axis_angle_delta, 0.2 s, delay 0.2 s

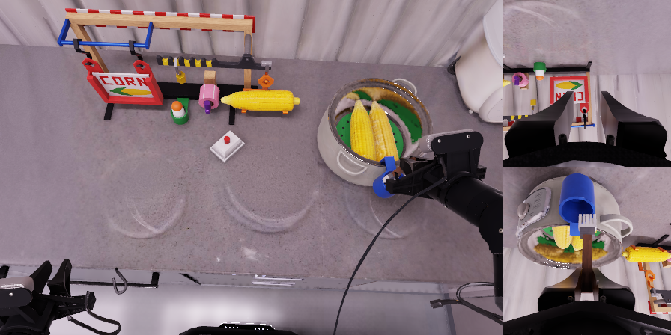R 394 -297 237, 70 15 -70, -20 98 0, 11. L 194 328 184, 83 12 -55, -11 99 5, 26. Camera 139 0 772, 40 -1 -91, 3 -100 2

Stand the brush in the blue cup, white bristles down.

right position: 0.9 -0.9 0.5; rotation: -0.37 -0.81 -0.46 3.1; gripper: 0.0
left position: 1.3 -0.5 -1.0; rotation: -0.86 0.38 -0.34 2.8; gripper: 2.7
